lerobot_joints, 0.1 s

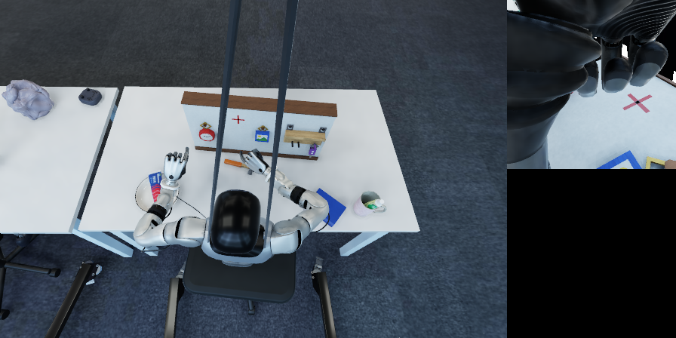R joints -47 -46 77 -1 -89 24 -13, 375 -12 148, 72 23 -65, 1 94 34, 72, tips -33 52 135, -31 142 129, -32 75 77, -47 78 73, -57 81 60. L joints 9 62 -18 -5 44 11 65, 311 236 219, 93 -34 -17, 10 -22 97, 34, tips 12 74 133, 10 121 131, 14 81 76, 29 84 75, 42 84 66. Camera -196 -47 1057, 48 3 -88, 9 -100 2
{"right_j1.pos": -46.7, "right_j2.pos": -46.3, "right_j3.pos": 76.8, "right_j4.pos": -0.8, "right_j5.pos": -88.7, "right_j6.pos": 24.3, "right_j7.pos": -12.6, "right_grip.pos": 86, "right_thumb_x.pos": -33.1, "right_thumb_y.pos": 52.1, "right_thumb_z.pos": 135.2, "right_index_x.pos": -30.6, "right_index_y.pos": 142.0, "right_index_z.pos": 128.6, "right_middle_x.pos": -32.4, "right_middle_y.pos": 75.1, "right_middle_z.pos": 77.3, "right_ring_x.pos": -47.2, "right_ring_y.pos": 78.0, "right_ring_z.pos": 73.1, "right_little_x.pos": -57.0, "right_little_y.pos": 80.8, "right_little_z.pos": 60.0, "left_j1.pos": 8.9, "left_j2.pos": 61.8, "left_j3.pos": -18.1, "left_j4.pos": -4.7, "left_j5.pos": 43.5, "left_j6.pos": 10.9, "left_j7.pos": 65.3, "left_grip.pos": 40, "left_thumb_x.pos": 12.5, "left_thumb_y.pos": 73.8, "left_thumb_z.pos": 132.5, "left_index_x.pos": 10.4, "left_index_y.pos": 121.1, "left_index_z.pos": 130.9, "left_middle_x.pos": 13.9, "left_middle_y.pos": 81.5, "left_middle_z.pos": 76.4, "left_ring_x.pos": 29.1, "left_ring_y.pos": 83.9, "left_ring_z.pos": 74.8, "left_little_x.pos": 42.4, "left_little_y.pos": 84.5, "left_little_z.pos": 66.2}

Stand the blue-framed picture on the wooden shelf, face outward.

{"right_j1.pos": -52.5, "right_j2.pos": -47.6, "right_j3.pos": 77.9, "right_j4.pos": 5.8, "right_j5.pos": -93.5, "right_j6.pos": 21.0, "right_j7.pos": -14.4, "right_grip.pos": 89, "right_thumb_x.pos": -33.2, "right_thumb_y.pos": 52.5, "right_thumb_z.pos": 135.1, "right_index_x.pos": -30.8, "right_index_y.pos": 141.5, "right_index_z.pos": 128.8, "right_middle_x.pos": -32.4, "right_middle_y.pos": 75.1, "right_middle_z.pos": 77.3, "right_ring_x.pos": -47.2, "right_ring_y.pos": 78.0, "right_ring_z.pos": 73.1, "right_little_x.pos": -57.0, "right_little_y.pos": 80.8, "right_little_z.pos": 59.9, "left_j1.pos": 8.9, "left_j2.pos": 61.8, "left_j3.pos": -18.1, "left_j4.pos": -4.7, "left_j5.pos": 43.5, "left_j6.pos": 10.9, "left_j7.pos": 65.3, "left_grip.pos": 42, "left_thumb_x.pos": 12.7, "left_thumb_y.pos": 74.5, "left_thumb_z.pos": 132.3, "left_index_x.pos": 10.5, "left_index_y.pos": 120.5, "left_index_z.pos": 130.8, "left_middle_x.pos": 13.9, "left_middle_y.pos": 81.5, "left_middle_z.pos": 76.4, "left_ring_x.pos": 29.1, "left_ring_y.pos": 83.9, "left_ring_z.pos": 74.8, "left_little_x.pos": 42.4, "left_little_y.pos": 84.5, "left_little_z.pos": 66.2}
